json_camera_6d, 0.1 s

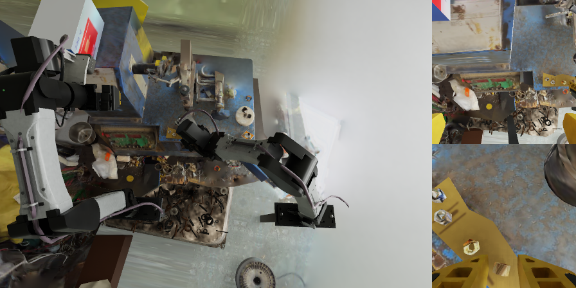R -100 -41 908, -37 -26 89, 78 -61 15, 21. L -326 -128 631, 4 -17 99, 100 5 -3, 94. Camera 1132, 1 -32 -95
{"right": {"position": [-0.100, -0.041, 0.908], "rotation": [-0.501, -0.753, -0.426, 0.781, -0.606, 0.151], "gripper": 0.021}, "left": {"position": [-0.326, -0.128, 0.631], "rotation": [0.047, -0.985, -0.168, 0.998, 0.053, -0.032], "gripper": 0.094}}

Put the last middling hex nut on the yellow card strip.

{"right": {"position": [-0.099, -0.043, 0.899], "rotation": [-0.494, -0.751, -0.437, 0.782, -0.604, 0.154], "gripper": 0.021}, "left": {"position": [-0.326, -0.128, 0.630], "rotation": [0.047, -0.984, -0.169, 0.998, 0.054, -0.032], "gripper": 0.094}}
